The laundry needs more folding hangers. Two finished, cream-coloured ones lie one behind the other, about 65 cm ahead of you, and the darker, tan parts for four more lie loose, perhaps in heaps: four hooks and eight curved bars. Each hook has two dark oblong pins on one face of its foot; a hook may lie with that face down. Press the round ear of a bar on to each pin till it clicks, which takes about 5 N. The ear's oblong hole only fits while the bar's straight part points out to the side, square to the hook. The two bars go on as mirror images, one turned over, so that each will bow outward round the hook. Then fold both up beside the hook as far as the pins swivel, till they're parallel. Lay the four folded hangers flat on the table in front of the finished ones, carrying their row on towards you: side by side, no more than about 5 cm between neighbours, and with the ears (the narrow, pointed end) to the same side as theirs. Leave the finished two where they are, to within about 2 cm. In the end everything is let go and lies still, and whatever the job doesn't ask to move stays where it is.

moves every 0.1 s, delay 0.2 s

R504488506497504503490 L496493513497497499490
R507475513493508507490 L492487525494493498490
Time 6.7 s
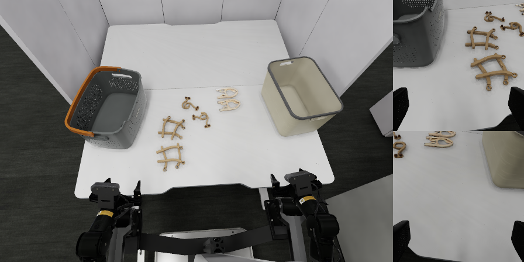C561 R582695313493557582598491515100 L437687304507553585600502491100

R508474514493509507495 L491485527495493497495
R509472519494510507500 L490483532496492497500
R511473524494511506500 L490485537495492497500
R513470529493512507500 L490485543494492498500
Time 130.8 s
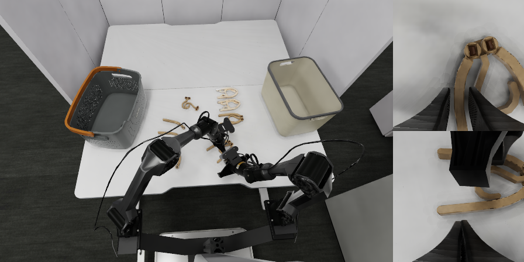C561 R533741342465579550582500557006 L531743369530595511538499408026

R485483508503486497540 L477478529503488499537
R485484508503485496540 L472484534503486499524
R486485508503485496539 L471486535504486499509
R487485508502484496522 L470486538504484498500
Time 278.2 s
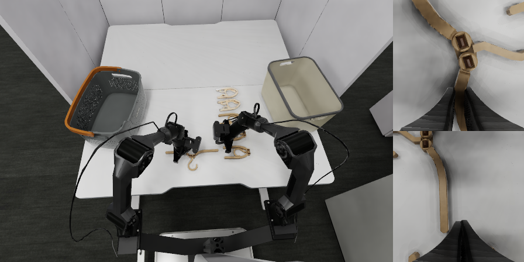C561 R525736363455589498501502600000 L485747355510600499472502404010

L492518488500501504491
L493517489503501503491
L493517490501501503491
L493517490499501503491
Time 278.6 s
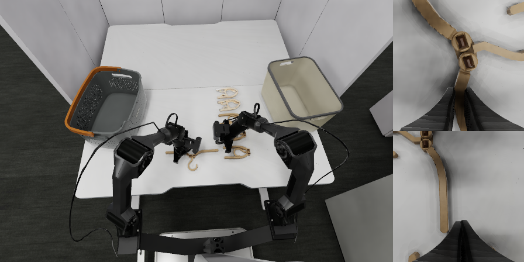C561 R525736363455589498501502600000 L485747355509600502472505404010

L493518489497501504491
L493517490497501504491
L493517490496501503491
L493517490496501503491
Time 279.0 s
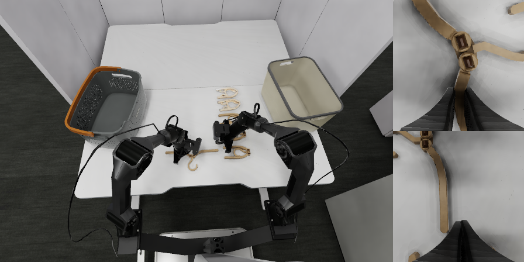C561 R525736363455589498501502600000 L485747355509599505472508404010

L493517489496501503491
L493518489496501503491
R494511502 L496513493494501500491
R489522503 L499508498493500498491
R486528503 L499503500495501497491
R484530502 L503497502497500497491
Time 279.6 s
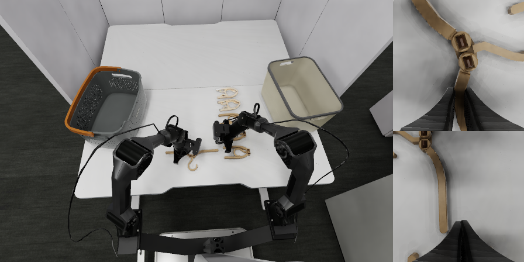C561 R524737364455589499501502600000 L485747355509599505472507404010

R486523501 L502494503
R488518501 L502491503
R492510496 L501492504500497499491
R495505490500500501500 L499493505500495499491
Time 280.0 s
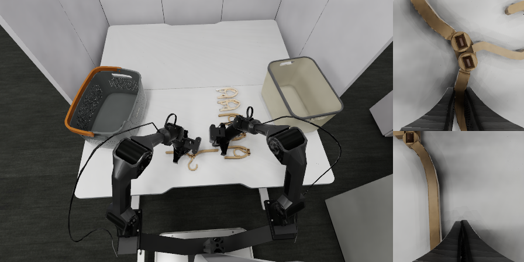C561 R521746364455589499502502600000 L486746355511599502471505405010

R498503488500502501500 L498494508500491499491
R499502488500503502500 L496494511500488499491
R497500489500504502500 L494494514500484499491
R496499488500505502500 L492495516500482499491
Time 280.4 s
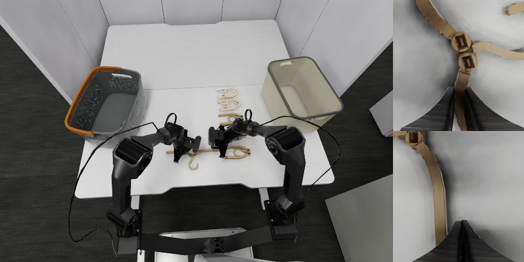C561 R520747362454589500505502600000 L486746356511599503475505403010

R493499486500506503500 L491495519500479499491
R491499487501507503500 L491495521500477499491
R487499488501507503500 L491495521500476500491
R484499490501507503500 L490496521501475500491
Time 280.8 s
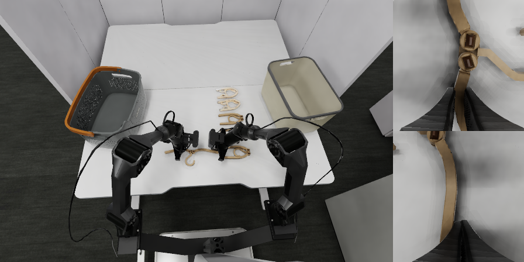C561 R519747359452588504512502599000 L484745360511599505494505400010

R480498491501507503500 L490496521501475500491
R478498492501507503500 L490496521500475499491
R477499494501507503500 L490496521500476499491
R476499497501508503500 L490496521500476500491
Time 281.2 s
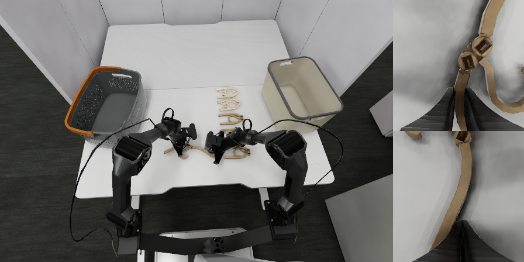C561 R515747357451586510521501598000 L481745365509599508520506402010

R475499500501508503500 L490496520500476500491
R473500501500508503500 L490496520500476500491
R469501505500508503500 L490495521501476500491
R466501507500508503500 L490495521501475500491
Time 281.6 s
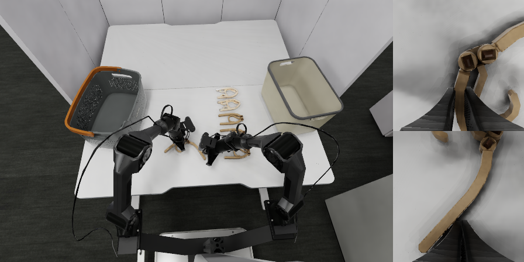C561 R508746356449585516530500595000 L478745371506599509544505410010

R465501509501508503500 L490495521501476500491
R464501511501508503500 L490496520500477500491
R466502511500507503500 L490496518500479499491
R469502511500507503500 L491496516500481499491
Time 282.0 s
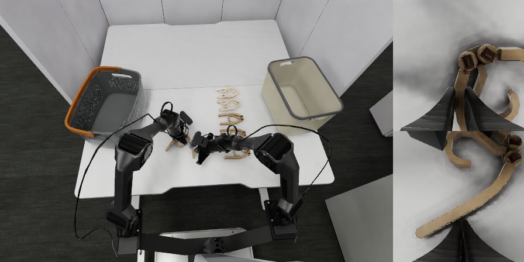C561 R498746358448583522539500592000 L476745376503599511566506425010

R474502510501504501500 L492496513501485500491
R477502508501503501500 L494495512501487500491
R485502506 L495498509501492500491
R492502502 L496501506500495500491
